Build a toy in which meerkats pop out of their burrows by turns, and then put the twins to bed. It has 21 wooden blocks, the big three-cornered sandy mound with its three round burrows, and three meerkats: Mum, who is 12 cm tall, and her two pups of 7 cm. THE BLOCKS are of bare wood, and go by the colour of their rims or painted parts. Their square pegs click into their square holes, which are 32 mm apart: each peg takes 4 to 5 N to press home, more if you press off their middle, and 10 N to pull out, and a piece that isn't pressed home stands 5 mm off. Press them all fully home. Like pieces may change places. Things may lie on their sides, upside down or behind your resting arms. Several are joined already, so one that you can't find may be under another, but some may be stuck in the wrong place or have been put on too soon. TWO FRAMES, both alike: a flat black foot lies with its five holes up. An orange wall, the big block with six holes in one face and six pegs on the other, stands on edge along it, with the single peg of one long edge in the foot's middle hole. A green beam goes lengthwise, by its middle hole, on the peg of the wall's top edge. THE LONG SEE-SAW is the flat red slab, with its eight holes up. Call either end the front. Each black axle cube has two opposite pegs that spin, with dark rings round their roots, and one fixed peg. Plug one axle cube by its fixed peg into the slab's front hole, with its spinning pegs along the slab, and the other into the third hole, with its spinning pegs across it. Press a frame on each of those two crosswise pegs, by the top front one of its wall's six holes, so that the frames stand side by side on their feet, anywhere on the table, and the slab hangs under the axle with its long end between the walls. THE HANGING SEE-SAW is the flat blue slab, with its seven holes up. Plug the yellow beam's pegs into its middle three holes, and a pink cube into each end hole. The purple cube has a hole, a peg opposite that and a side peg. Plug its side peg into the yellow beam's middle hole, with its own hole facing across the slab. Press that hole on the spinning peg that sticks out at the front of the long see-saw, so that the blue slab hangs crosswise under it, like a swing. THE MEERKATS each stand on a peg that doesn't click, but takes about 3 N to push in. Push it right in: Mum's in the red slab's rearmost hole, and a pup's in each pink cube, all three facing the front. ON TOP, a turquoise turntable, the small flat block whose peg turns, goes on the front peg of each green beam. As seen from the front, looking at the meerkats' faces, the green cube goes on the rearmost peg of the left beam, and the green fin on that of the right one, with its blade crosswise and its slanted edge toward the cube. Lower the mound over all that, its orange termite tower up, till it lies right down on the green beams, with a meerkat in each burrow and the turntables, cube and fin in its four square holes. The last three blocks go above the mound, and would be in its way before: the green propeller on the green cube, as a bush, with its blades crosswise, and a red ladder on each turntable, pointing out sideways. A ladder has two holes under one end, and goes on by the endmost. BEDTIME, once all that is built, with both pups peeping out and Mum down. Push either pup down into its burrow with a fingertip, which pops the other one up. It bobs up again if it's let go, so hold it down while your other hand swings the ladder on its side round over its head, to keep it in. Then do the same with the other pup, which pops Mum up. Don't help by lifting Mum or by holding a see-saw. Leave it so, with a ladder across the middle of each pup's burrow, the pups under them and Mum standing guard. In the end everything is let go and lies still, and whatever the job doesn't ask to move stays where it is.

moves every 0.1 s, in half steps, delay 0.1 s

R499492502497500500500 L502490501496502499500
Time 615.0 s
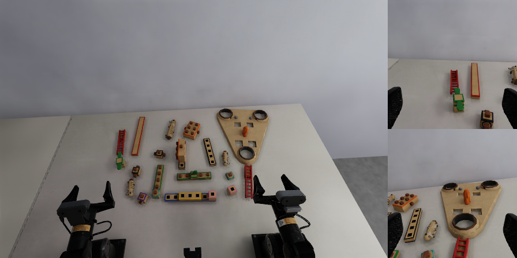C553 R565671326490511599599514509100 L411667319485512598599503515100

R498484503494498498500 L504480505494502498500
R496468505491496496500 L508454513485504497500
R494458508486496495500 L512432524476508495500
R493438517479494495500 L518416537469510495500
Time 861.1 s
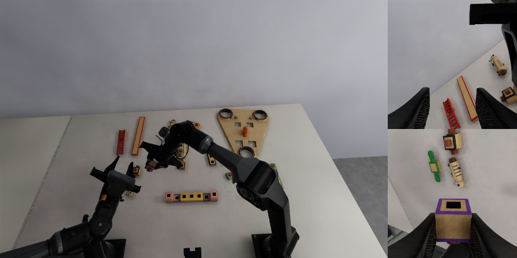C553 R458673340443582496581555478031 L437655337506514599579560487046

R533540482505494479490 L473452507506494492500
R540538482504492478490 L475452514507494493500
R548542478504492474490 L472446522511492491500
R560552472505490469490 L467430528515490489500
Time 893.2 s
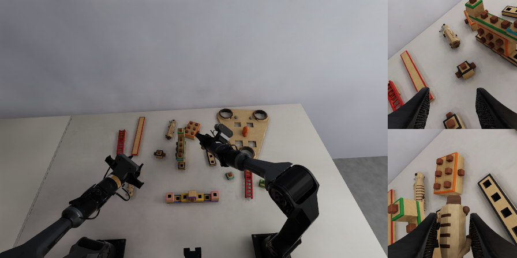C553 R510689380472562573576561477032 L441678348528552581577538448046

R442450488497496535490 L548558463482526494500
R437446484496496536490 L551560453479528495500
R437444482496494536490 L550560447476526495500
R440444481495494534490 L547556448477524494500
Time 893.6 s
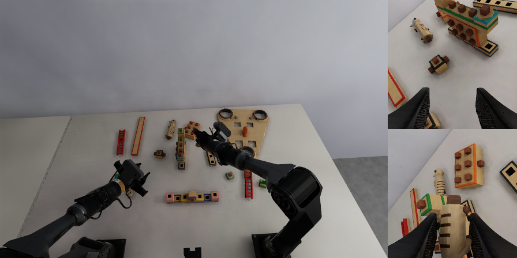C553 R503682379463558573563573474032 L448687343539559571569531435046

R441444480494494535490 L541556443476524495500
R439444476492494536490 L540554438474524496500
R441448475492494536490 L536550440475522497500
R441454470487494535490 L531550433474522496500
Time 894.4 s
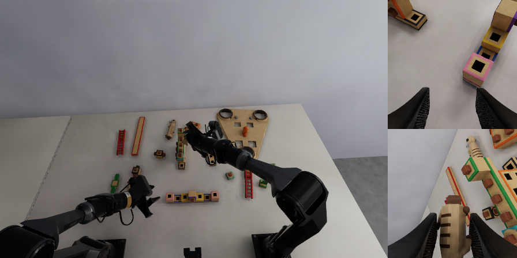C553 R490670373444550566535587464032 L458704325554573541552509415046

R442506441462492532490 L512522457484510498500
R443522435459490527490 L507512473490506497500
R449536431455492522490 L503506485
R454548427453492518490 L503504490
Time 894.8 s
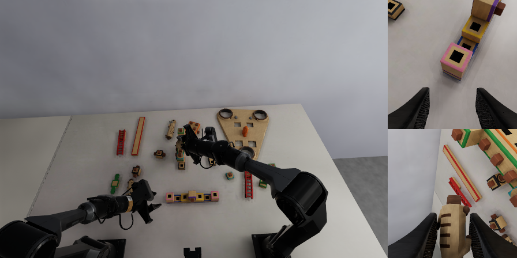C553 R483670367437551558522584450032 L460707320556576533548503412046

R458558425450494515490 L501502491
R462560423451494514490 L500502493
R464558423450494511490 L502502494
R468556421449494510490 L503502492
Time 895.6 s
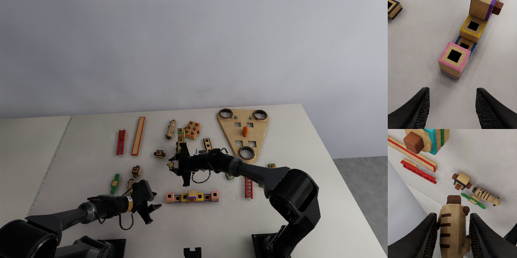C553 R474685346427563528508549413032 L460707319556576532548502412046

R483548414444500502490 L502502494
R486546416446500500490 L502500494
R491534437461498499490 L502500494
R494530444467498498490 L502502494
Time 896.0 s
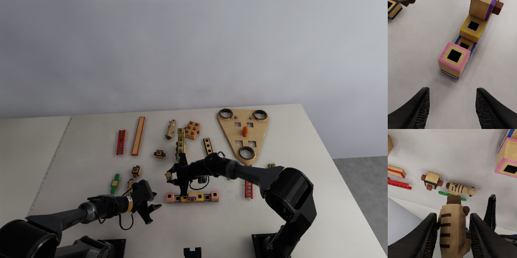C553 R472690337427566515505527404032 L460707319556576532548502412046

R494530447470496498490 L502502494
R494530447470498498490 L502500494
R496528450474496496490 L502502494
R497526463481496499490 L502500494
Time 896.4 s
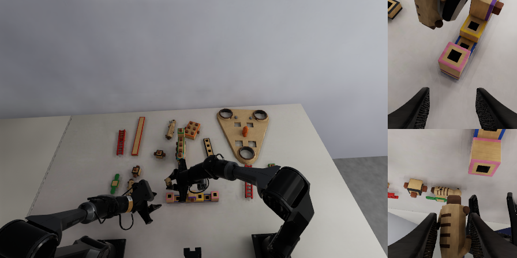C553 R472694331427568505503511401032 L460707319556576532548502412046

R495526472487496498490 L502500494
R498528476491496499490 L502502494
R496526478491496499490 L502502494
R495526479493496500490 L502500494
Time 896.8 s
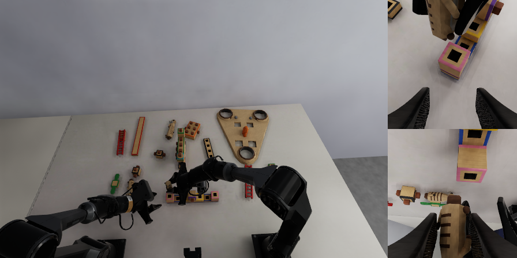C553 R472697329428569502503506400032 L460707319556576532548502412046

R496526482493496500490 L502500494
R496520485494496501490 L502502494
R496514485494496501490 L502502494
R496508485494496501490 L502500494
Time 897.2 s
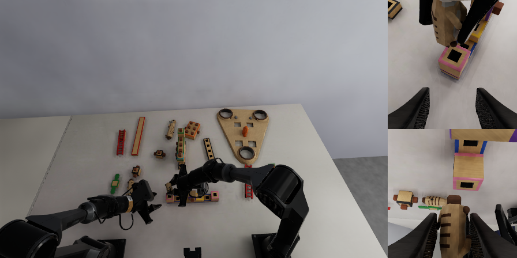C553 R472700328428569502503506400032 L460707319556576532548502412046

R496508485493496500490 L502500494
R496508485494496498490 L502500494
R496508485494496498490 L502500494
R496506485494496501490 L502500494
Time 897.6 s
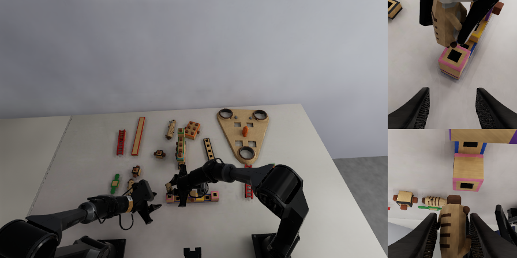C553 R472700328428569501503505400032 L460707319556576532548501412046

R495506487494496501490 L502500494
R495506487494496501490 L502500494
R495506487494496501490 L502502494
R496506485494496501490 L501500496
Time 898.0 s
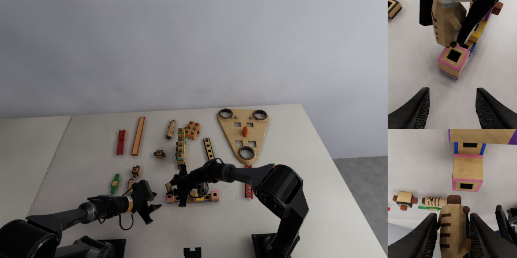C553 R472700328428569501503505400032 L460707319557576532548501412046

R496506485494496501490
R496506485496496499490
R496506485496496499490
R496510482494496501490
R495512479493496503490
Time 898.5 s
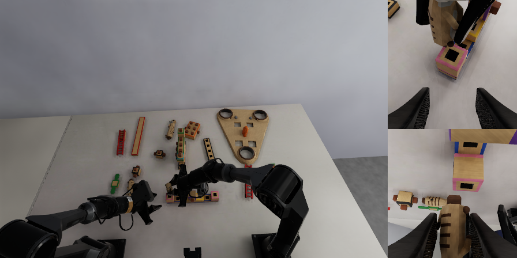C553 R472700328428569502503505400032 L460707318557576531548501412046

R495514477494496505490
R493516475494496505490
R495514477492494504490
R494508478493494503490
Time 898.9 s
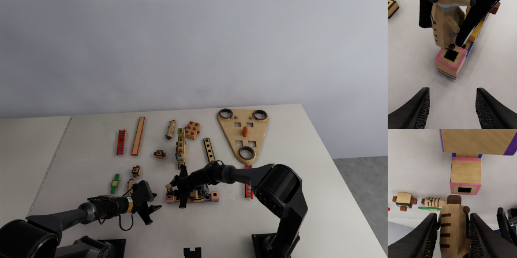C553 R472701328427568502502505400032 L460707318557576531547500412046

R492506480493494503490
R494506481494494501490
R496504482494496501490
R494504481493496503490
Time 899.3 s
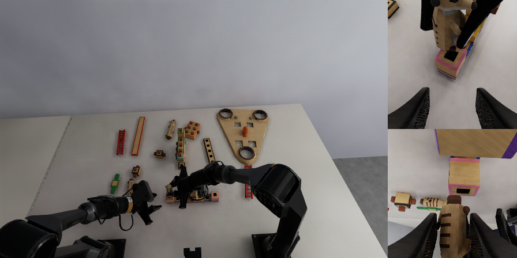C553 R472702327426568501503505400032 L460707318557576531547500412046

R494506481494496501490
R493504483494494501490
R496504482494494501490
R494504484494496501490
R494504484494494501490
R494504484494494501490
R494504484494496501490
R494504484494496501490
R494504484494496501490
R494504484494496501490
R494504484494496501490
R493504483494496498490
R493504483494496495490
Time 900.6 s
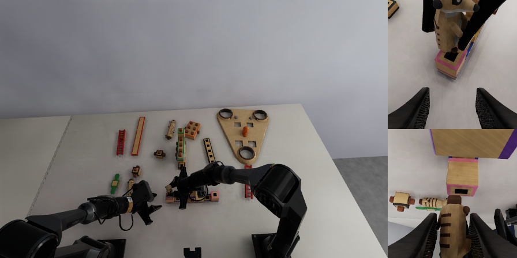C553 R472702327427568501503505400032 L460707318557576531547500412046

R495502487495496494490
R494500491497498493490
R495500496
R497498500
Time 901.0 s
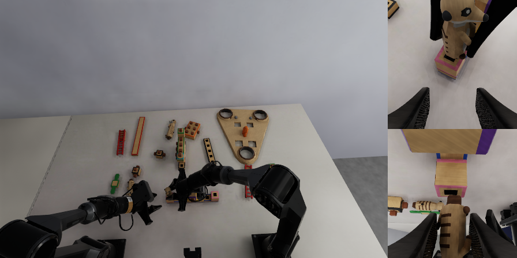C553 R471702324429570497505501400032 L460707318557576531547500412046

R498498506
R498498506
R496498505
R498498506
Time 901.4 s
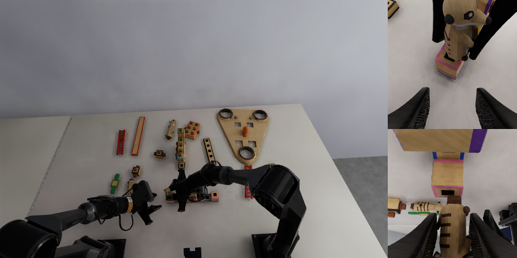C553 R471703324429571497505501400031 L460707318557576531547500412046

R498498506
R498498506
R498498506
R498498506
R496498505
R498498503
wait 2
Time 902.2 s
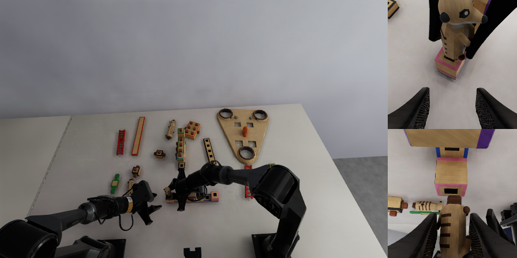C553 R471702324429571498505502400031 L460707318557576531547500412046

hold
R500502503
R501502506502498501490
R502502504
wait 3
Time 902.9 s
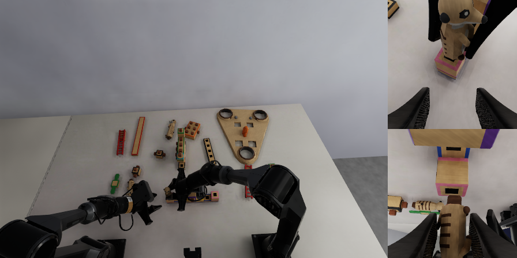C553 R471702324429571498506503400031 L460707318557576531547500412046

hold
R500506503
R502508504
R500508503
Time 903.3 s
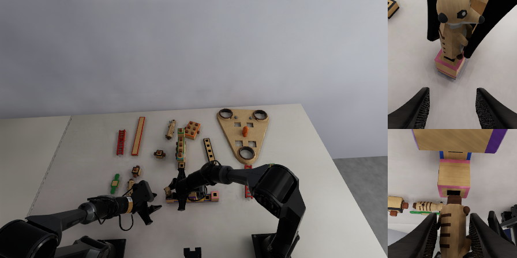C553 R471703325429571498506503400031 L460707318557576531547500412046

R499508502
R498508499
R498510499
R503516500500500497490
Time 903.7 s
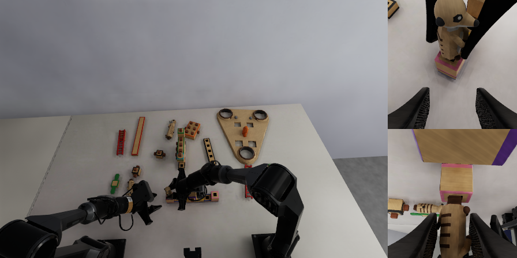C553 R471704325429570498506503400031 L460707318557576531547500412046

R507518500
R510520500502502494490
R513520499502502494490
R508512499501502496490
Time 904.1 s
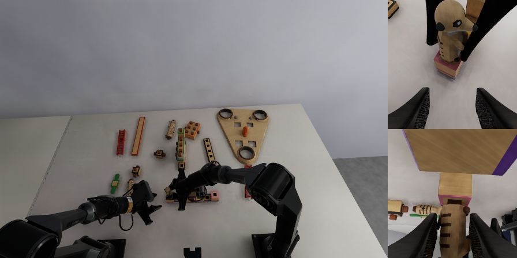C553 R471705325429570498506503400031 L460707318557576531547500412046

R504504498498502499490
R504506498
R504506498
R504506498
R504506498
R504506498
R504506498
R504506498
R504506498
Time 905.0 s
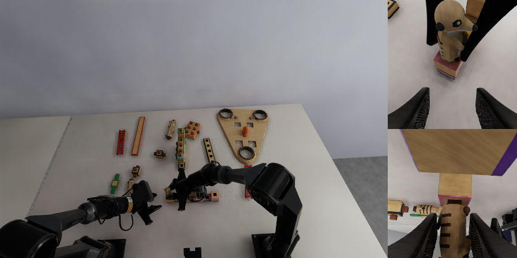C553 R471705325429570498506503400031 L460707318557576531547500412046

R504506498
R503504500
R504506498
R504506498
R504506498
R507512500501502496490
R510520500502504494490
R518532503503504490490
R524544505505502486490
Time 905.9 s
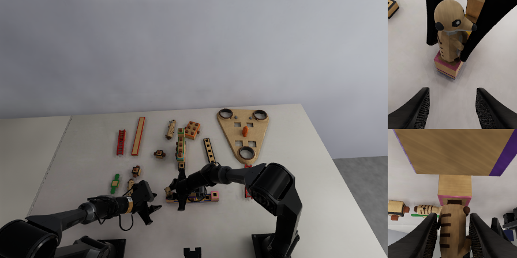C553 R471705326428570498504502400031 L460707318557576531547500412046

R525548503506500485490
R526550501503500485490
R523542502502500487490
R523542502502500487490
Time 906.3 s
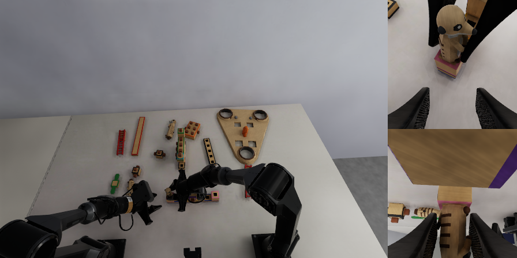C553 R471707325429571500504503400031 L460707318557576531547500412046

R510520500499500494490
R498500496496500502490
hold
R502506501
R503506500
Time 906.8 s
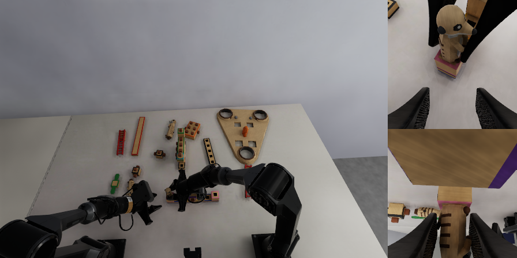C553 R471707325429570500504503400031 L460707318557576531547500412046

R503506500
R503506500
R503506500
R503506500
R503506500
R501506498
R501506498
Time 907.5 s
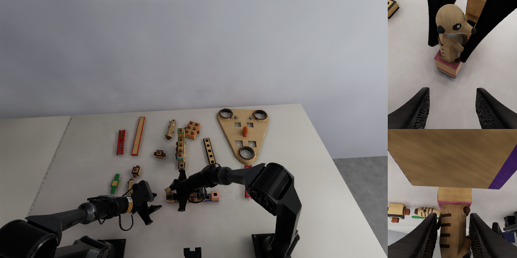C553 R471706326429570499504503400031 L460707318557576531547500412046

R501506498
R501504498
R501506498
R501504498500500497520
R501504498500500497520
R501504498500500497516
R499496502
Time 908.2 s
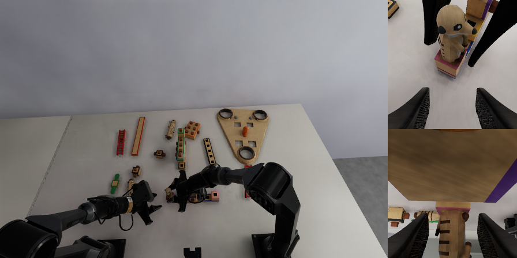C553 R472708325430571499503501400048 L460707318557576531547500412046

R496490502
R495490504
R495488504
R495488504
R495488504
R495488504
